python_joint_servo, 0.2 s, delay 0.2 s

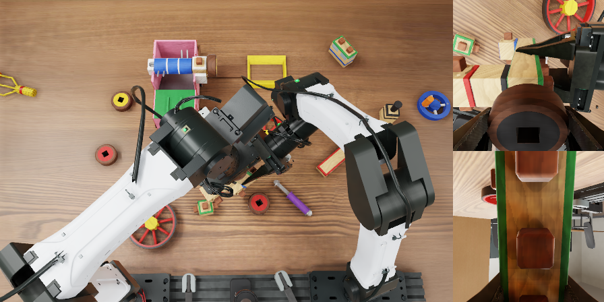R joints 22 116 77 -75 -59 62, 229 -8 129, -50 73 -47, -82 -57 -2, 31. L joints -48 89 92 -78 1 -83, 214 13 244, 16 -20 -97, 56 -79 26, 51. Camera 20 23 905, 32 0 -95, -2 -100 -1
right.servo_j([0.382, 2.019, 1.348, -1.307, -1.034, 1.082])
right.gripper.move(0.031)
left.servo_j([-0.841, 1.558, 1.605, -1.363, 0.016, -1.446])
left.gripper.move(0.051)

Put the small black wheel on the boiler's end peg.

right.servo_j([0.383, 2.013, 1.349, -1.306, -1.030, 1.081])
right.gripper.move(0.000)
left.servo_j([-0.836, 1.555, 1.585, -1.351, 0.024, -1.441])
left.gripper.move(0.010)
